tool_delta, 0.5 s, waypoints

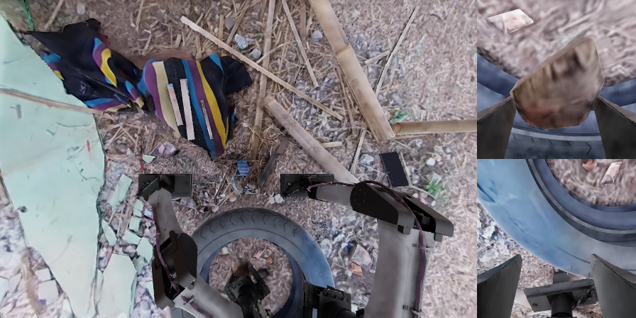R 240 554 -350, -7 94 -33, -97 1 24, 73. L 23 715 -387, 12 99 -6, -79 6 -61, 80. Camera 854, 1 100 7, 100 -1 0

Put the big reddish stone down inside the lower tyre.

R501501500499501500499 L499513571494495491481
